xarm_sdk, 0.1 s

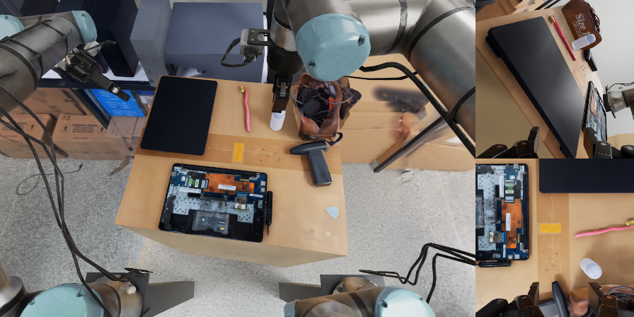R 451 -99 265, 0 0 -100, 99 -11 0, 60. L 590 353 81, -40 -79 -46, -50 -24 83, 55. Camera 73 -8 769, 41 0 -91, 1 -100 0
right.set_servo_cartesian([451.4, -98.6, 265.4, -179.9, 0.2, 83.5])
right.set_gripper_position(583)
left.set_servo_cartesian([590.5, 352.8, 81.4, 119.0, -17.5, -36.2])
left.set_gripper_position(530)

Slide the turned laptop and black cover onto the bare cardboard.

right.set_servo_cartesian([451.5, -98.6, 265.4, -179.9, 0.3, 83.4])
right.set_gripper_position(579)
left.set_servo_cartesian([593.5, 359.5, 103.2, 140.9, -19.2, -57.9])
left.set_gripper_position(673)
